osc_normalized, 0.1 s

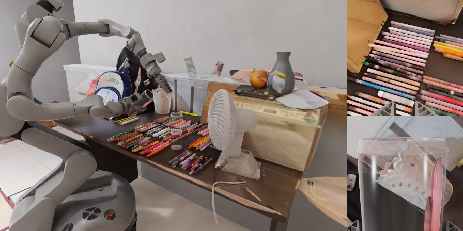R 415 -14 139, 70 70 -14, 38 -53 -76, 82. L 546 -130 223, 42 -45 -79, -74 -67 0, 17. Camera 2 -1239 469, 44 85 -31, 89 -46 0

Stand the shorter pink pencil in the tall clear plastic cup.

[-0.015, 0.007, -0.001, -0.114, -0.097, 0.007, -0.29, 0.000, 0.000, 0.000, 0.000, 0.000, 0.000, 0.69]
